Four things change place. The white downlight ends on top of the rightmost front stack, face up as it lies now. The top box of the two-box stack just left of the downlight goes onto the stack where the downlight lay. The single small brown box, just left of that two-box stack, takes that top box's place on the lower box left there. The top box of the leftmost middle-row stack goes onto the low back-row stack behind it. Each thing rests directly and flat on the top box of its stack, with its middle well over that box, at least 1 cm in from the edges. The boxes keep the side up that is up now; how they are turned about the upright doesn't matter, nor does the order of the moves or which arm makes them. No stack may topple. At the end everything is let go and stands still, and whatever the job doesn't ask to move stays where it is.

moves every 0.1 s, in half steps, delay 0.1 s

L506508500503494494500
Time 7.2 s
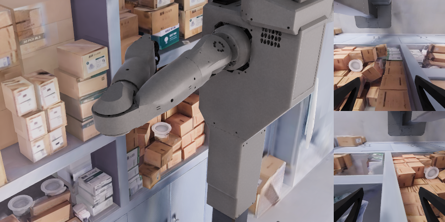C529 R574697724497600497431495428090e680654751 L486697624505600504433506426089e467655515

L514520503505486487500
L529542506511468474500
L539562507516454464500e592600459
L547582519521436449500e631634453
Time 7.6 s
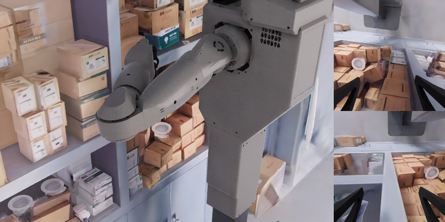C529 R574697724497600497431495428090e680654751 L492705625521597512451521415089e475663511

L552590545530416438500e670656458
L546604580534398428500e671660476
L549620610536384415500e684674497
L535620647536376410500e667686528
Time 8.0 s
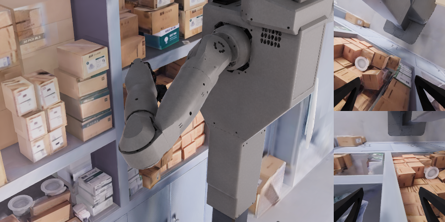C529 R574697724497600497431495428090e680654751 L496715631536588532487538408089e490679508

L519618678535370408500e662702561
L506610684532378414500e656700582
L501592667526396428500e638678585
L499586661523404433500e637666597
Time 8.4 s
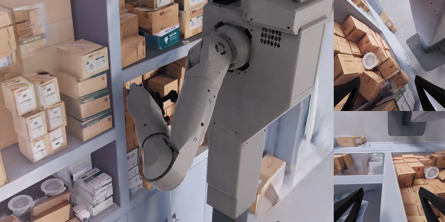C529 R574697724497600497431495428090e680654751 L498727647541569560542544420089e507697511

L499574647521416440500e630648598
L501576632521422446500e640628594
L504576613518428451500e644606585
L506580598516432455500e653590585
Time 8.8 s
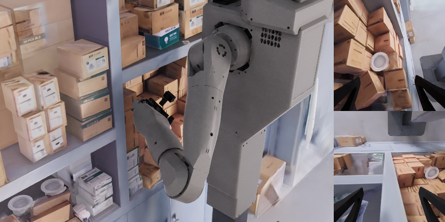C529 R574697724497600497431495428090e680654751 L497736663531554578575536445089e523713520

L508578585514436460500e655574580
L511608571517424457500e700556582
L516640556519412453500e738538591
L521658538519408453500e749518594
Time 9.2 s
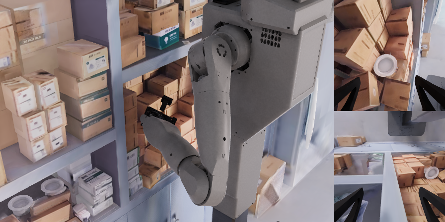C529 R574697724497600497431495428090e680654751 L496746673514544589593525473089e542722530

L530674527521404451500e753504602
L530664521519410456500e728496603
L530654518516416458500e704492604
L529628522513434467500e656496593
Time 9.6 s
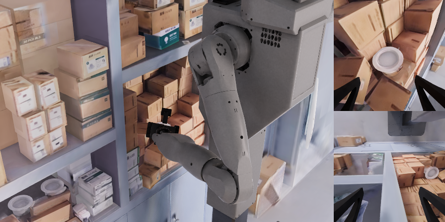C529 R574697724497600497431495428090e680654751 L496763675492537592599512504089e563724539

L524598527508450473500e613500581
L522562524505468482500e572500558
L516524518503486492500e536500530
L504496507
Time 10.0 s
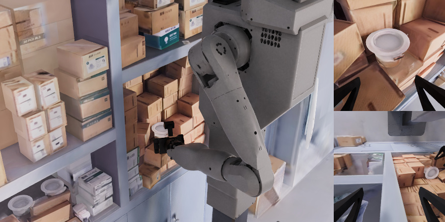C529 R574697724497600497431495428090e680654751 L501777679477537590597499525089e578725548

L494492500
L497494500
L499494501
L500494500
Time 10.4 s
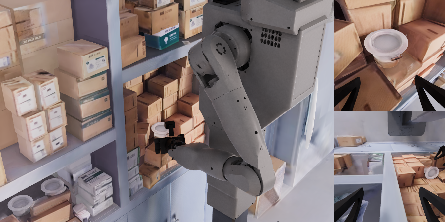C529 R574697724497600497431495428090e680654751 L500776679476536590597499526089e579724549

L500496500
hold
hold
hold
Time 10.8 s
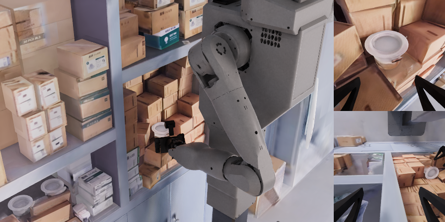C529 R574697724497600497431495428090e680654751 L499776679476536590597500526089e577726551

L497502514
L492504527
L482508552
L479514571
L478512580
L478508577
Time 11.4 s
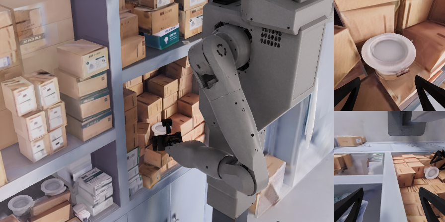C529 R574697724497600497431495428090e680654751 L496778690476536590597500526089e574730557

L483506556
L491506538
L496504517
L503506506e492502497
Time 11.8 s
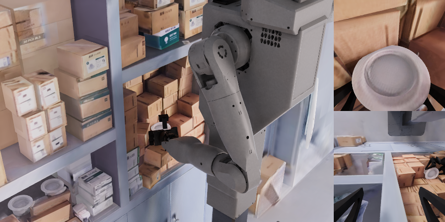C529 R574697724497600497431495428090e680654751 L492779698475535590597500526089e570734564

L504504502e492500494
L507504502
L503504500
L503504500
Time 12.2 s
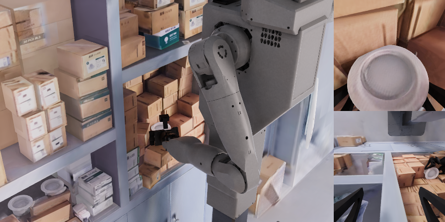C529 R574697724497600497431495428090e680654751 L493779698475535590597500526089e570734564

hold
hold
hold
L500500500500498500460
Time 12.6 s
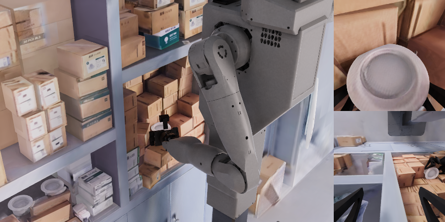C529 R574697724497600497431495428090e680654751 L493779698475536590596500526082e570734564

L500500500500498500460
L500500500500500500460
L500500500500500500460
L501500501500500500460
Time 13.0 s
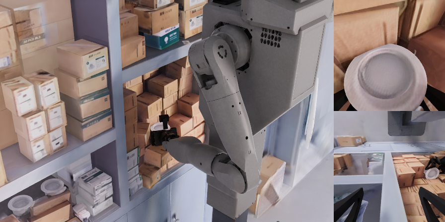C529 R574697724497600497431495428090e680654751 L493779698475536590596500527076e570734564

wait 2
L507488499
L511476498
L523442498500508500490
L533414500501516501490
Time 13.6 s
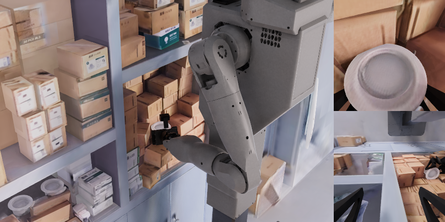C529 R574697724497600497431495428090e680654751 L496776698477537590597499526075e570734562

L537390502503524503490
L535386500503530503490
L534384504503532503490
L534382507503532503490
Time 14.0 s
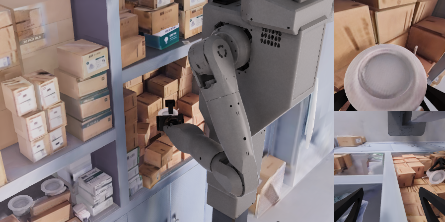C529 R574697724497600497431495428090e680654751 L506752698498537593600499503075e563734557

L537400526503534503490
L541420541503536503490
L540452561503534503490
L521474549503522503490
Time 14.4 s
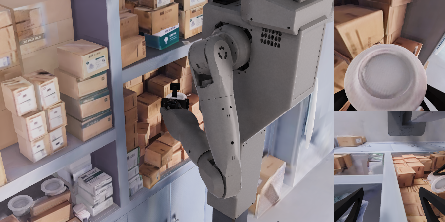C529 R574697724497600497431495428090e680654751 L514739705518536591598499481075e552737559

L523484555501522501490
L521492541500518500490
L531492558501522501490
L518490543503516503490
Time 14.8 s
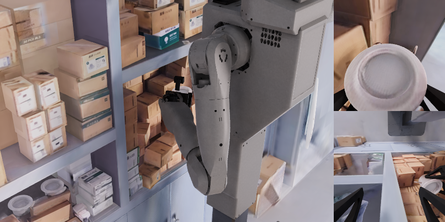C529 R574697724497600497431495428090e680654751 L520738715531536588594499467075e542741568

L524492556503520503490
L518490543501516501490
L526496546501512501490
L532498547503508500490
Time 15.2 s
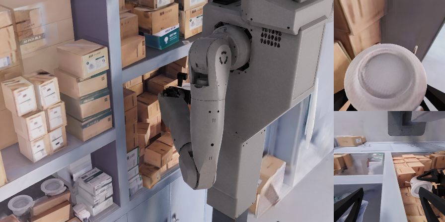C529 R574697724497600497431495428090e680654751 L525738725541536584590500456075e536743578

L534504537
L526500525
L508494512
L498496507
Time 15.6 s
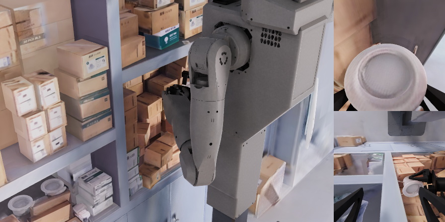C529 R574697724497600497431495428090e680654751 L531740728543536583589498454075e536744581

L497496503
L497494503
L499494501
L499496501
L499496501
hold
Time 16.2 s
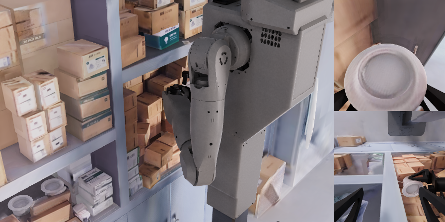C529 R574697724497600497431495428090e680654751 L531740729543536583589499454075e537744582

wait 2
L499506501
L499514501
L500520500
L499522499
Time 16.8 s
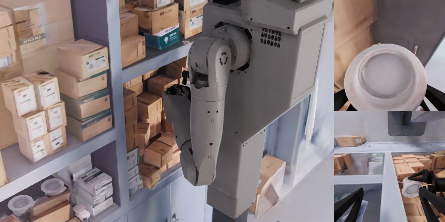C529 R574697724497600497431495428090e680654751 L530741729543535583589500454075e537744582

L499514499
L500508497
L500506497
L499504499
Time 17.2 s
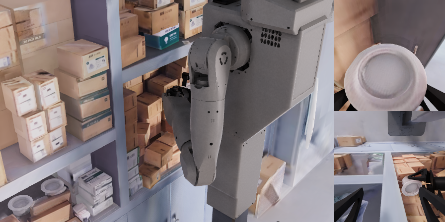C529 R574697724497600497431495428090e680654751 L530742729543535583589500454075e537744582

L499506499
L499506499
hold
L499502499499500501515
L501502499500500500515
L500502500500500500513
hold
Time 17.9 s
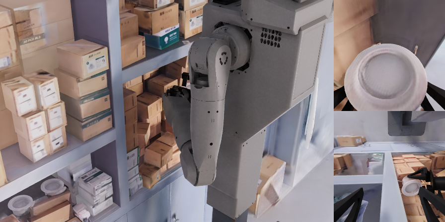C529 R574697724497600497431495428090e680654751 L530742729543535583589500454088e537744581

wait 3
L495494488
L488490475
L475484452
L469482436
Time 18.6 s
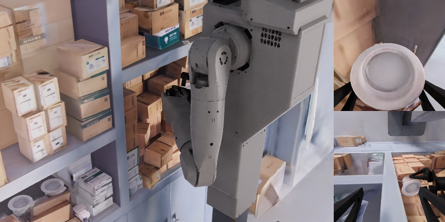C529 R574697724497600497431495428090e680654751 L527740725542535584589500455088e536743577

L472494431500500506500
L479508435502500511500
L482538433510500529500
L481562426515498543500
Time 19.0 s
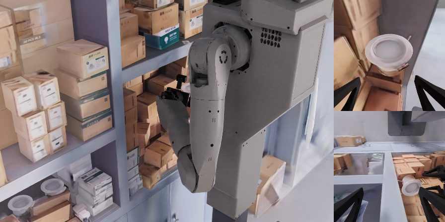C529 R574697724497600497431495428090e680654751 L521739713538534586589512456088e534740564

L476588408516496553500
L487566433508498533500
L490570427511498539500
L475576420524494559500
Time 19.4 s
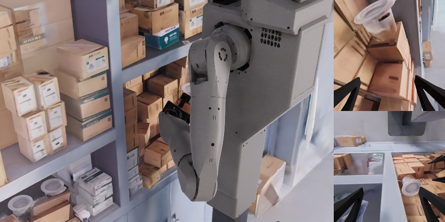C529 R574697724497600497431495428090e680654751 L514753699519531593579552467088e534730542

L475598393525496572500
L482622383516496564500
L495580423508500539500e522466453
L492564435510498534500e522478471
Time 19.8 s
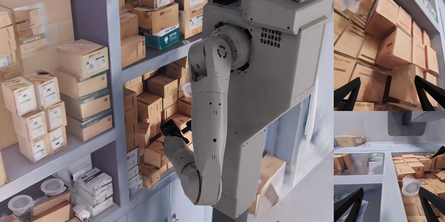C529 R574697724497600497431495428090e680654751 L510772681506527596554580474088e536723530

L487528463516498529500
L487560444511498536500
L492546456509498527500
L491564440507498531500
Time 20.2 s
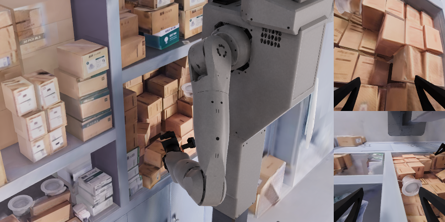C529 R574697724497600497431495428090e680654751 L506778673498515599533594486088e538721527

L490538460509498524500
L488552454505498526500
L482550448511496533500
L485552454509498530500
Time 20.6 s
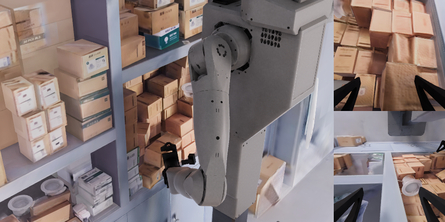C529 R574697724497600497431495428090e680654751 L504784664493503600511599498088e538720526

L487548465503498521500
L490520495504498513500
L495506515503500506500
L498502515
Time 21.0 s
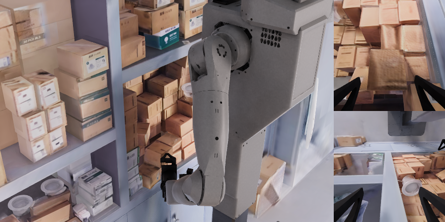C529 R574697724497600497431495428090e680654751 L501791660492501600500600499088e537721528

L502500509
L503500503
L504502502
L504502502
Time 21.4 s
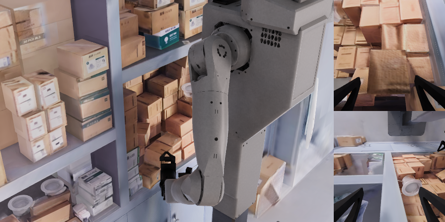C529 R574697724497600497431495428090e680654751 L501791661493501600500600499088e537722529

L506502500
L504502502
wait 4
L502500511
L506500524500502500500
